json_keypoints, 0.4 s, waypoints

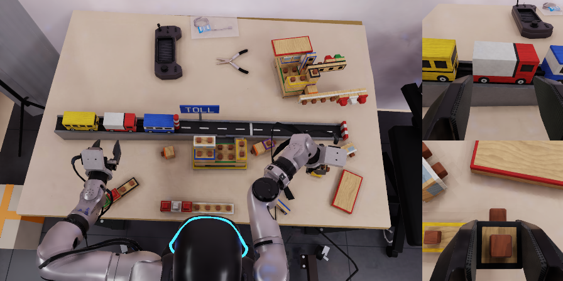R 317 -338 61, -13 -62 -77, -98 20 0, 31. L 331 308 144, 97 2 -26, 2 -100 0, 51. Camera 49 -6 985, 34 2 -94, 6 -100 0
{"right": {"points": [332.3, -263.8, 154.2, 342.2, -343.5, 61.5, 292.2, -333.3, 61.4]}, "left": {"points": [214.8, 305.8, 175.0, 331.5, 272.9, 143.9, 329.9, 344.0, 143.8]}}

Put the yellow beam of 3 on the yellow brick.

{"right": {"points": [330.4, -263.8, 146.0, 325.2, -340.3, 53.2, 305.5, -336.5, 53.3]}, "left": {"points": [214.8, 305.7, 175.0, 331.5, 272.7, 143.9, 329.8, 344.0, 143.8]}}
